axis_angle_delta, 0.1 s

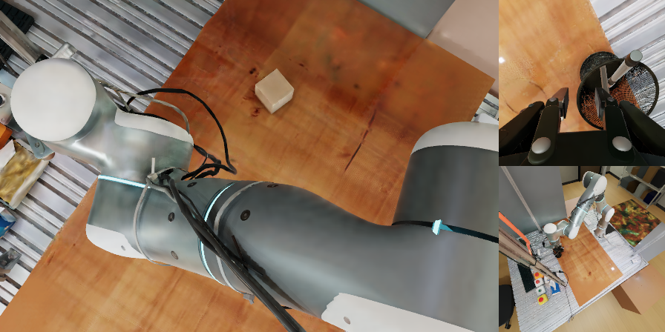R 645 55 96, 3 -1 -100, 87 -50 3, 30. Camera 350 87 1069, 10 -15 -98, -84 -55 0

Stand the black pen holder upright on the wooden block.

position: -0.1 0.1 -0.4; rotation: -0.66 0.58 0.47 0.1; gripper: 0.0
